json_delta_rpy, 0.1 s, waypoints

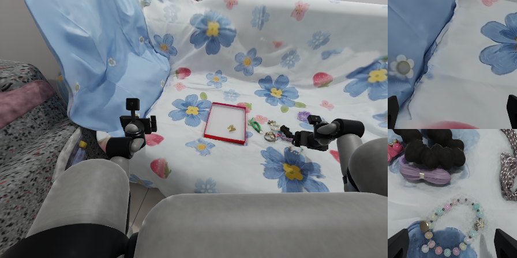R 482 -452 70, 46 -12 -88, -24 -97 0, 70. L 540 272 181, 93 1 -37, 1 -100 0, 89. Base. Camera 60 62 617, 69 -1 -72, -1 -100 1

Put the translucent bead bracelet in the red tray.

{"right": {"position": {"x": 0.0, "y": 1.0, "z": -3.3}, "rotation": {"roll": 0.1, "pitch": 0.2, "yaw": 0.2}, "grip": 0.78}, "left": {"position": {"x": 0.0, "y": 0.0, "z": -0.1}, "rotation": {"roll": 0.1, "pitch": -0.1, "yaw": -0.1}}}
